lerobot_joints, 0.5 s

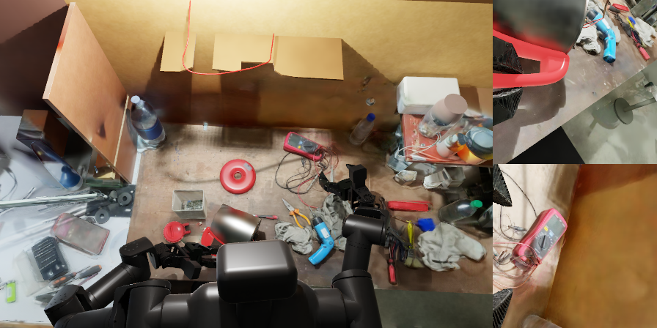R joints 7 -7 -19 -116 10 46 41, 486 -333 182, 79 22 -57, 26 -96 -1, 95. L joints 6 59 -44 -103 -21 -24 -29, 183 87 69, 0 -77 -63, -84 34 -42, 17. Camera 39 19 1462, 34 -2 -94, -4 -100 1
{"right_j1.pos": 7.1, "right_j2.pos": -7.2, "right_j3.pos": -18.6, "right_j4.pos": -116.4, "right_j5.pos": 10.5, "right_j6.pos": 46.2, "right_j7.pos": 41.0, "right_grip.pos": 100, "left_j1.pos": 6.4, "left_j2.pos": 59.0, "left_j3.pos": -44.0, "left_j4.pos": -103.1, "left_j5.pos": -21.4, "left_j6.pos": -24.1, "left_j7.pos": -29.0, "left_grip.pos": 18}

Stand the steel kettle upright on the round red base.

{"right_j1.pos": 7.1, "right_j2.pos": -7.2, "right_j3.pos": -18.6, "right_j4.pos": -116.4, "right_j5.pos": 10.5, "right_j6.pos": 46.2, "right_j7.pos": 41.0, "right_grip.pos": 100, "left_j1.pos": 2.6, "left_j2.pos": 56.7, "left_j3.pos": -44.0, "left_j4.pos": -121.0, "left_j5.pos": -38.9, "left_j6.pos": -2.1, "left_j7.pos": -41.3, "left_grip.pos": 0}
